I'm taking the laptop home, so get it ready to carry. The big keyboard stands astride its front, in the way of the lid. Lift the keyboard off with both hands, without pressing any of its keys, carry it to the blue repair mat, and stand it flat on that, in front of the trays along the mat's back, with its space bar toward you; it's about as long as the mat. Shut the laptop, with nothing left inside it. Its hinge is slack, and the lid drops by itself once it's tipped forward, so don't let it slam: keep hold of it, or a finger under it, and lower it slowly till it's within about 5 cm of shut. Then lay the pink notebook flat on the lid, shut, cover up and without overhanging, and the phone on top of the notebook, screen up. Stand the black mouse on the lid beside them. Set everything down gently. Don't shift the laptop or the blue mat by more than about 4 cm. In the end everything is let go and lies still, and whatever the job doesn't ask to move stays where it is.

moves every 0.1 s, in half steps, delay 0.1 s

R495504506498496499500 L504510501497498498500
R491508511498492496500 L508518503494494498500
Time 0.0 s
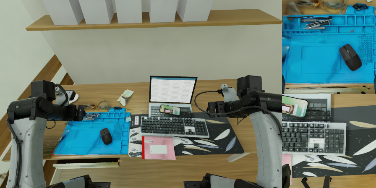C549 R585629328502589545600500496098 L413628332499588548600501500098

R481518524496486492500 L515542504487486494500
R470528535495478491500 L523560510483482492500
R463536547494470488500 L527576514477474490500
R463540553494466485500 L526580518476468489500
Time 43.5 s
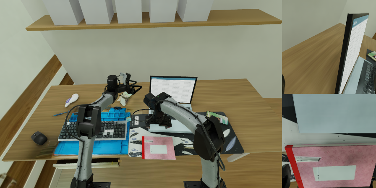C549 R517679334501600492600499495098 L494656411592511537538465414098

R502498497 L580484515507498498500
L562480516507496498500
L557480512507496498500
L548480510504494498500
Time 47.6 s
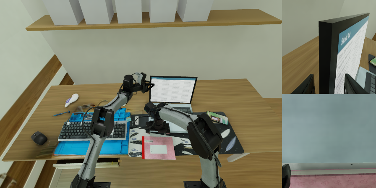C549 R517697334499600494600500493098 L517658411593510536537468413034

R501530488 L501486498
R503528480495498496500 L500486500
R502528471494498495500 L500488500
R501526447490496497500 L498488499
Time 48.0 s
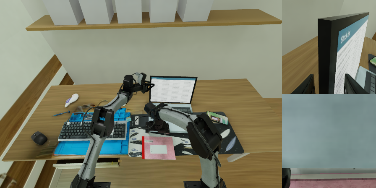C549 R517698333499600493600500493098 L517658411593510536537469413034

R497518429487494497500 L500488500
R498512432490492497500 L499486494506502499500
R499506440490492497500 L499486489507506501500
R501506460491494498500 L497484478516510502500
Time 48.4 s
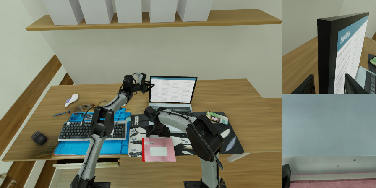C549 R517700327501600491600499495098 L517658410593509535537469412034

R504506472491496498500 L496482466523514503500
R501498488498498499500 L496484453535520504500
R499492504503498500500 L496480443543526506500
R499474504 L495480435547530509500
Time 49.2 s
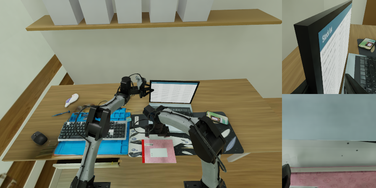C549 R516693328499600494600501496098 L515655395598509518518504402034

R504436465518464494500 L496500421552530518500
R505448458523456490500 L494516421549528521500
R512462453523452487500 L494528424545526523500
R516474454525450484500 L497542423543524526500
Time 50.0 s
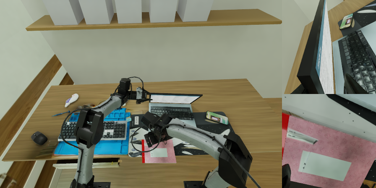C549 R516679314502599517593492537098 L513656374597524504490554416034

R503502477533452480500 L494576434538510535500
R505502478536452480500 L493578441538506535500
R502500481536454480500 L492582445537504537500
R501498483537454479500 L493578454535500536500
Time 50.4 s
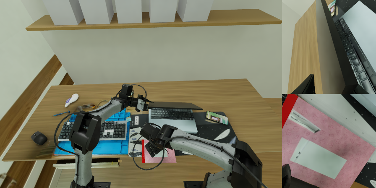C549 R516679308504595531580478556098 L512665364592538506476568430034

R501498483537456479500 L494570462535498533500
R502498481537458476500 L494564469533496529500
R504498482537460473500 L496556479533496526500
R502496484537460473500 L497552485531494522500
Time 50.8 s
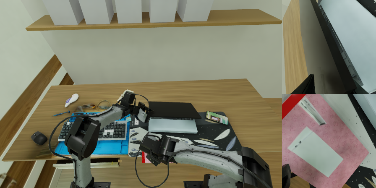C549 R516680303505589545563462568098 L511675356586550512465574442034

R504496482538462471500 L499548489529494521500
R505498481539462470500 L500548490531492519500
R503498480539462470500 L501546493529490518500
R506500479539466467500 L501544493528490517500
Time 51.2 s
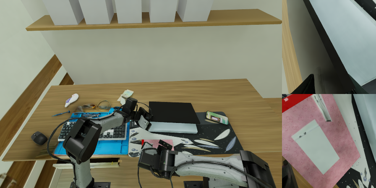C549 R515680297505581559542445572098 L510684353579557522458577452034

R507502478539468467500 L501540496526490515500
R509508476540470465500 L497530498523492510500
R513518474541470461500 L492522497519492508500
R516528480538474461500 L487512494513494506500
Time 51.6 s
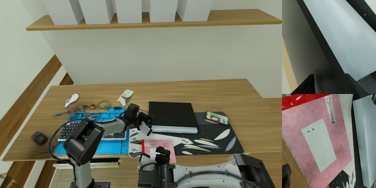C549 R514682291503570571521430568098 L509690351574560531453578459034

R515532484534480466500 L482504494510496503500
R513534493530486475500 L481498492504496501500
R512534497525490481500 L477496490
R512530501519494489500 L477482490
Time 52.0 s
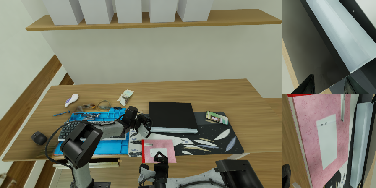C549 R516688288506561579504421561098 L507690349572560534452579462034

R508526503514496496500 L480468489
R505516504511496499500 L481450492
R505508504510496497500 L479456488493500502500
R505504504510496497500 L483468486489500504500
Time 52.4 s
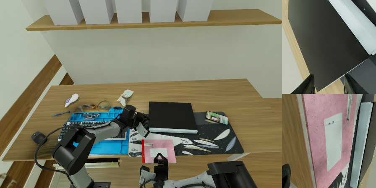C549 R516690288505560580504420560098 L504680349574556537455582466034

R506504505509496495500 L487474490489500504500
R509504505509496495500 L492480491488500503500
R509504505511496493500 L492486494488500503500
R508504503508496493500 L494490495488500503500
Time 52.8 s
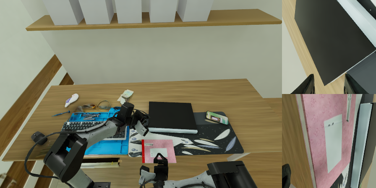C549 R516691288505558581503419558098 L503674348574557537454582466034

R504500501507498495500 L495492496489500504500
L495496496490500503500
L495494496490500503500
L495494496492500501500
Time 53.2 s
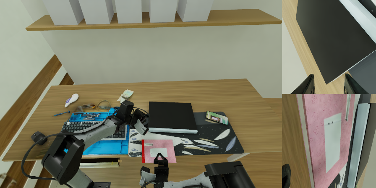C549 R516691289505556583501417556098 L503672348573558536453581465034

L496490499492500501500
L496492499492500501500
L497496500492500501500
L498502499492500501500
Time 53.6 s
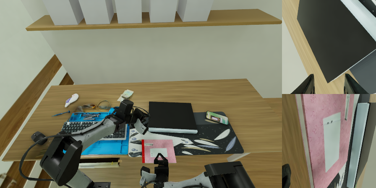C549 R517691289505556583501417556098 L503670348573558536453581465034

L497506498492500501500
L498506499492500501500
L498506499493500499500
L500504500494498501500
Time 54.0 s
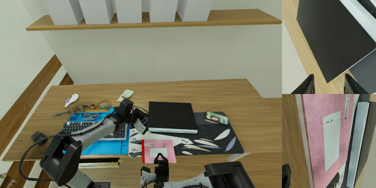C549 R517691289506556583500417556098 L503670348573559535453580464034

L500506500
L500506500
L500506500
L500508500
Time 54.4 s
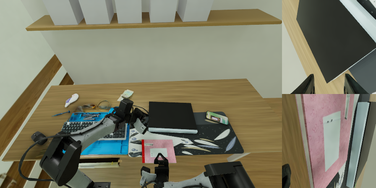C549 R517691289506556583500417556098 L502669347573559535453580463034

L500506500
L500506500
L500506500
R498504503499500502485 L493506499497498500540
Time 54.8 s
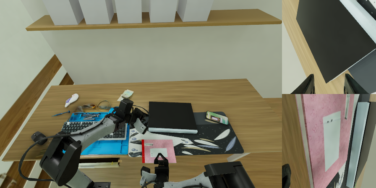C549 R517691289506556583500417556098 L502669347573559535453580462034

R498506509499500502485 L486506499494494501540
R498514519499500502492 L466508498487488500540
R499520524 L448508497480480499526
R501530537 L425508492473472499517
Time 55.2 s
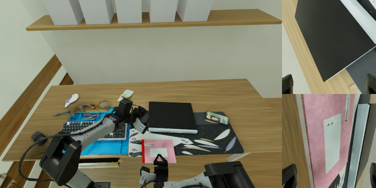C549 R516692290505556583501417556084 L499670349571561535455578456093

R499534543 L413504485468468498505
R495534542 L405506478464466497500
R492530539 L403510477462464496500
R488520528 L404516473458464495500
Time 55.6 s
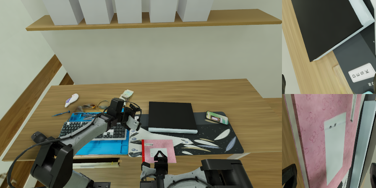C549 R517697296507557582501418557084 L485669350565565540467571438097

R489514524 L407518470455464495500
R490508515 L407518470455464495500
R497506510 L408518468455464495500
R499504507 L409514466458464495500
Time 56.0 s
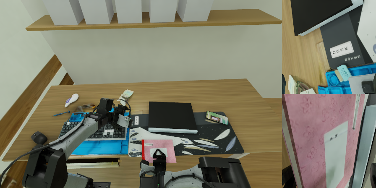C549 R516698298505557582501418557084 L470671349558571540483558420097

R505504507 L411510468459464493500
R505504507 L414506470464464494500
R505504507 L417500473467462494500
R503502505 L420496475469462494500
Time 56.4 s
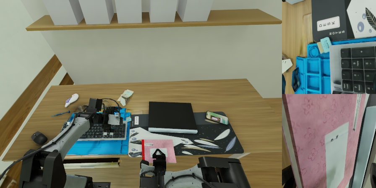C549 R516699298505557582500418557084 L454673347550578537503542409097

L421492478471460495500
L421494478472458496500
L421496478474458497500
L418498478474456497500
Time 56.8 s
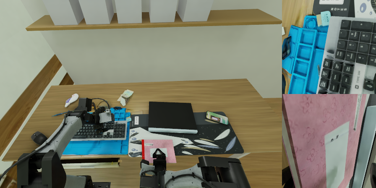C549 R516699299505557582500418557084 L441673346544582537525529408097

L415498481474454500500
L415498481474454500500
L415502481473456502500
L414508480472454500500
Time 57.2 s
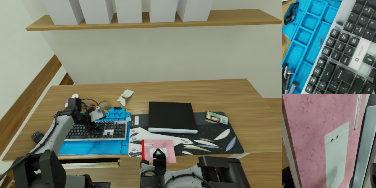C549 R516699299505557582500418557084 L427671345535585539548519414097

L414514480469454501500
L416514477470454499500
L416512477471454498500
L418510478476452499500
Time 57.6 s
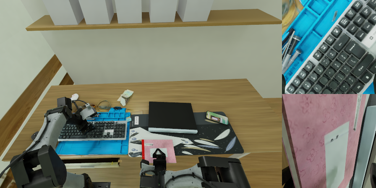C549 R516699299505557582500418557084 L413672344527589536568509427097

L419510480477452500500
L419510480480450499500
L418510481482450501500
L418510481484448500500
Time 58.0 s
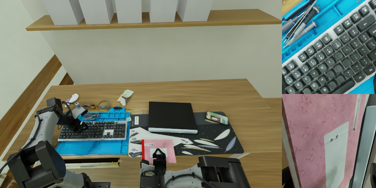C549 R516699299505557582500418557084 L399672343518592535585504447097

L418508484484448500500
L418508484484448500500
L416506487484448500500
L416508484484448500500
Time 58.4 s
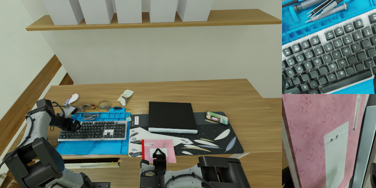C549 R516699299505557582500418557084 L386672342509594534596501471097

L417508483484448500500
L418510481484448500500
L418510481484446500500
L416510480487446500500
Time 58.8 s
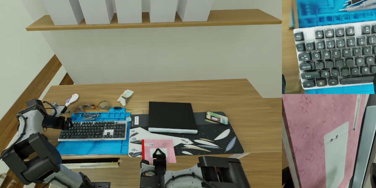C549 R516699299505557582500418557084 L373672342500595531600501498097

L415510481490446500500
L414512480492446501500
L412514482494446501500
L414516483497446500500
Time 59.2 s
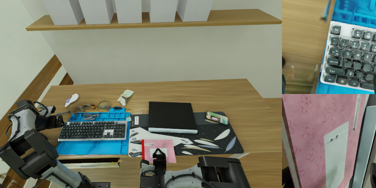C549 R516699299505557582500418557084 L359673340492596527597500525097

L409514486499446502500
L406512490502446504500
L402510491502446507500
L403512490502444507500
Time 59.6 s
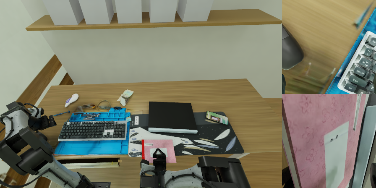C549 R516699299505557582500418557084 L346675338486596525586500550097

L403512490502444507500
L429510493501460506500
L438510492499464504500
L443508491499468504500
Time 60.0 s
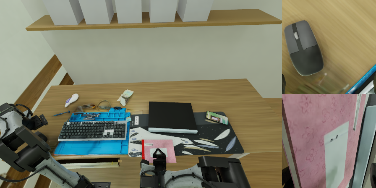C549 R516699299505557582500418557084 L334676338479595524573499569097

L442510490499468504500
L454512487498474503500
L462512487496478502500
L466510491496482502500
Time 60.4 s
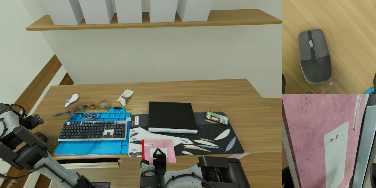C549 R516699299505557582500418557084 L327676338475594522563498578097

L467510490496484502500
L473514486494484501500
L475516483494486501500
L477516484494486501500
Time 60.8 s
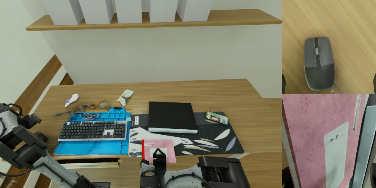C549 R516699299505557582500418557084 L323676338473594522557497582097

L477514484494486501500
L478512485494488501500
L484512488492492501500
L490512487492496501500
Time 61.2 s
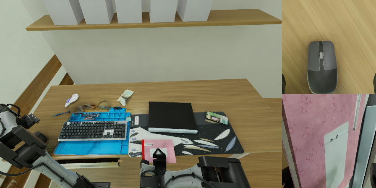C549 R516699299505557582500418557084 L321676338471593521552497585097

L493514487492498501500
L496514486493498499500
L496514486493498499500
L497514488493498499500
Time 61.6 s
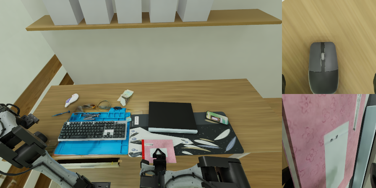C549 R516699299505557582500418557084 L320676338471594520552498586097

L497510490
L499506494
hold
hold
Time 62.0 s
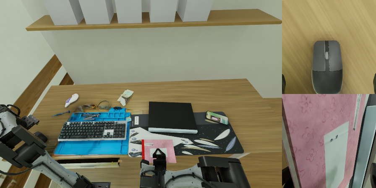C549 R516699299505557582500418557084 L320678336471594517551500586097

hold
hold
R500496500503502500460 L503508500
R501492498506502499460 L505518497
R500482497516502500460 L509538492
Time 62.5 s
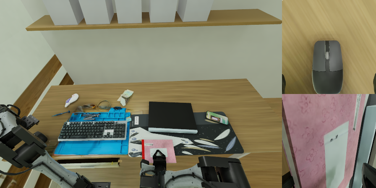C549 R516699299505556582501417556044 L320679336471594517551500586097

R497472495522500497460 L510550490
R495462493530500498464 L506554492
R493462492530500498480 L500546497508500509500
R496486486514500498486 L493538505510500513500
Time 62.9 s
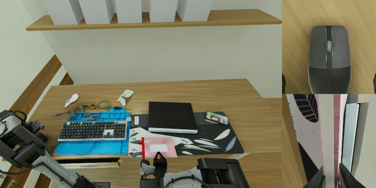C549 R516691300506540591502408540012 L325693332477597512550501586097

R498500483505500497489 L487530510512502514500
R499500489502500497489 L482518516512502514500
R497500490500500497489 L481514518512502514500
R497500488 L483510515508502512500
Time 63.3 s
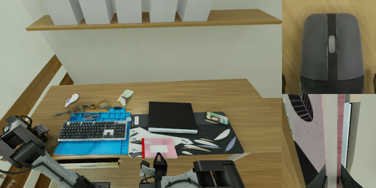C549 R517691299506538592502407538011 L324700332474596514550500586097

R497500485 L489512511507502508500
R494498475 L493506509505502507500
R493496464 L495504506
R492490458 L499506504
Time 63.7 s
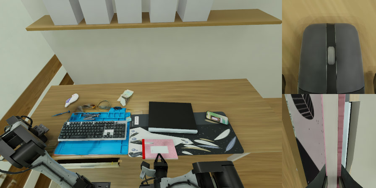C549 R516691296506538592502407538011 L323701333472595516550500586097

R496486456 L499504504
R503468464 L499504504
R507452472 L500502503
R508434483503500492490
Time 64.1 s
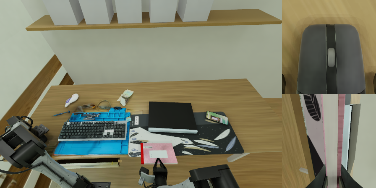C549 R515689290505540592503408539011 L323701333471594517550500586097

R509424492503500492490
R508424496503500492490
R507430498503498492490
R507442498503498492490
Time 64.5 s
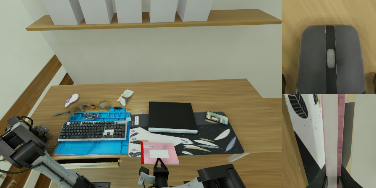C549 R515680289506539592505408539011 L323702333471594517551500586097

R507450498503498492490
R502454497503496492490
R501456496502496494490
R501462496502496494490
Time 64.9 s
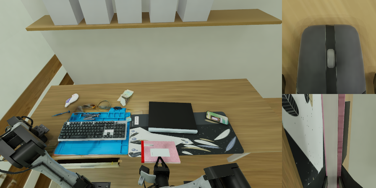C549 R516676289507539592504408539011 L323702333471594517551500586097

R500462497502496494490
R500462497502496494490
R500462497502496494490
R500466497502496494490
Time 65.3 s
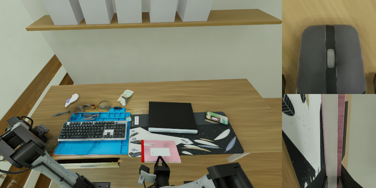C549 R516674289507539592504408539011 L323702333471594517551500586097

R500472497502496494490
R501476496502496494490
R500476497502496494490
R500476497502496494490
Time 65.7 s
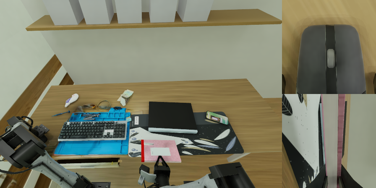C549 R516673290507539592503408539011 L323702333471594517551500586097

R498478496502496494490
R498480496501496496490
R500488497
R503494500
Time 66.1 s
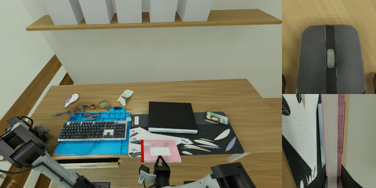C549 R515670289506539592502408539011 L323702333471594517551500586097

hold
hold
hold
hold
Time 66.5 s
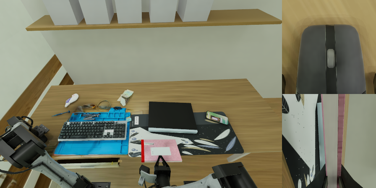C549 R516670289506539592500408539011 L323702333471594517551500586097

R504500511 L500498500500500500460
R509500520 L501500498500500500460
R524502544500504503490 L500498500500500500472
R538504565 L501498498500500500492
